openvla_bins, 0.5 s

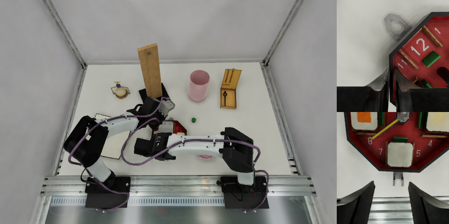R -19 180 907, 5 -2 100, 100 5 -5, 51. L -45 60 1026, 47 7 88, 64 66 -39, 6. Camera 970, -3 -49 -87

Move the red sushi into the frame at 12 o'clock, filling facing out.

127 127 128 128 126 128 150 128 128 128 128 128 128 0
